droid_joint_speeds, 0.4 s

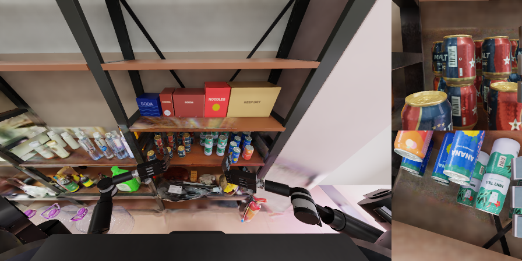R joints 96 -31 -119 -120 -128 -23 80, 478 -276 121, 89 -46 -1, -43 -83 -37, 73, tips -110 -56 137, -129 -137 140, -104 -157 138, -80 -175 130. L joints -77 -81 -135 96 -94 -89 -3, 556 290 90, 90 40 -17, 42 -71 56, 86, tips -110 52 140, -137 148 138, -114 170 136, -87 187 128. Torso joints 191. Base. Camera 37 1 720, 81 0 -58, 0 -100 -1

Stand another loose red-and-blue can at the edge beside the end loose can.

[0.00, 0.00, 0.00, 0.00, 0.00, 0.00, 0.00, 0.37, 0.000, 0.000, 0.000, 0.000, 0.000, 0.000, 0.000, 0.000, 0.000, 0.000, 0.000, 0.000, -0.05, 0.05, 0.04, -0.06, 0.00, -0.05, -0.01, 0.25, 0.000, 0.000, 0.000, 0.000, 0.000, 0.000, 0.000, 0.000, 0.000, 0.000, 0.000, 0.000, 0.000, 0.000, 0.000, 0.000]
